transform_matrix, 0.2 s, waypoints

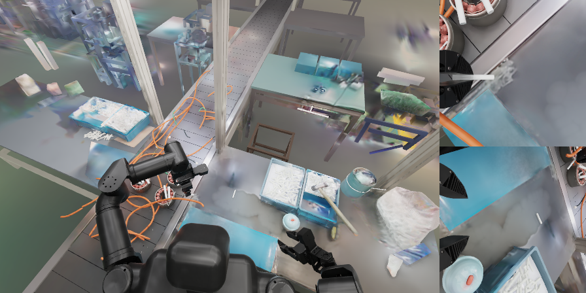R 225 -336 155, 54 45 -71, 64 -77 0, 51. L 436 146 111, -2 2 -100, -87 -50 1, 7. Camera -53 -64 1149, 62 4 -78, 7 -100 0
right matrix: 0.540 0.643 0.543 0.225 0.455 -0.766 0.455 -0.336 0.708 0.001 -0.706 0.155; gripper: 0.051
left matrix: 0.499 -0.866 -0.017 0.436 -0.866 -0.499 0.017 0.146 -0.023 0.006 -1.000 0.111; gripper: 0.007

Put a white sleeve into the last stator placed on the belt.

right matrix: 0.543 0.646 0.537 0.226 0.458 -0.764 0.455 -0.337 0.704 -0.002 -0.710 0.155; gripper: 0.052
left matrix: 0.369 -0.925 -0.090 0.442 -0.897 -0.379 0.227 0.240 -0.244 -0.003 -0.970 0.117; gripper: 0.000
